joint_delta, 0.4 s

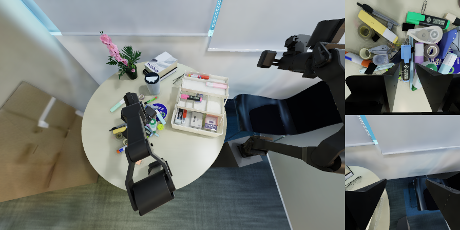R joints -22 70 74 -44 -1 1, 328 -360 285, 71 -27 -64, -38 -93 -2, 86. L joints 10 81 47 -46 -6 -30, 250 294 56, 15 13 -98, 65 -76 0, 34. Camera 12 182 652, 41 -10 -91, -23 -97 1

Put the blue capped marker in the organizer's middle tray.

L489495454544495486502
